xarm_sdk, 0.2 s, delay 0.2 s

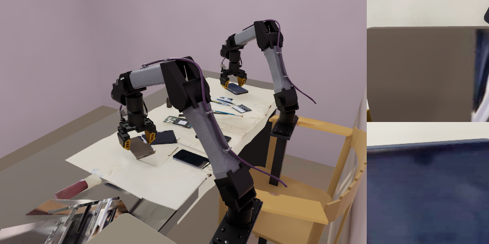R 331 -548 43, -2 2 -100, -63 -78 0, 80. L 422 184 52, 0 0 -100, -49 -87 0, 71. Camera -134 864 600, 42 -77 -47, -88 -48 0
right.set_servo_cartesian([331.2, -547.6, 43.4, -180.0, 1.6, -39.0])
right.set_gripper_position(730)
left.set_servo_cartesian([421.7, 184.3, 51.7, -179.9, -0.3, -29.4])
left.set_gripper_position(653)

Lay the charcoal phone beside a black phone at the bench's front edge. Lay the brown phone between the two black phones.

right.set_servo_cartesian([325.0, -485.4, 53.3, -178.6, -1.5, -31.5])
right.set_gripper_position(530)
left.set_servo_cartesian([391.2, 156.5, 52.1, -180.8, -1.9, -23.6])
left.set_gripper_position(459)
